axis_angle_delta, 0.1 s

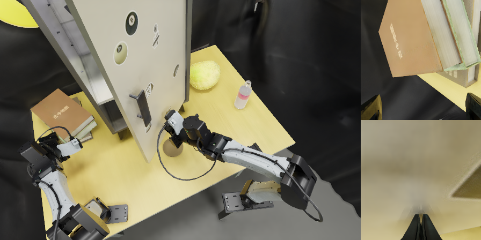R 273 13 230, 59 70 -41, 76 -64 0, 4. L 285 469 177, 81 23 -54, -52 -14 -84, 75. Camera -122 -19 971, 50 -3 -87, -10 -100 -2

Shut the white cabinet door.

right position: 2.1 2.8 1.7; rotation: 0.41 -0.36 -0.84 6.1; gripper: 0.4
left position: 0.0 0.0 0.0; rotation: 0.19 0.49 -0.85 0.1; gripper: 7.4
